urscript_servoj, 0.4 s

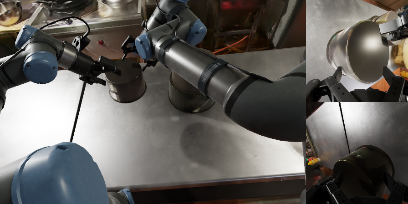R joints -53 -120 -67 -66 125 42, 591 174 303, -16 60 -78, -6 -80 -60, 88. L joints -62 -83 -106 -86 52 26, 508 240 308, 24 -58 -78, -3 -81 59, 88. Camera -18 -7 827, 61 12 -78, 7 -99 -10
servoj([-0.9196, -2.0965, -1.1643, -1.1514, 2.1892, 0.7352]) # right
rq_move(0) # right
servoj([-1.0831, -1.4519, -1.8438, -1.4943, 0.9088, 0.4487]) # left
rq_move(0) # left

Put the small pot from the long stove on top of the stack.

servoj([-0.9394, -2.0876, -1.1472, -1.1849, 2.2069, 0.7069]) # right
servoj([-1.1245, -1.4619, -1.8227, -1.4715, 0.8962, 0.4000]) # left
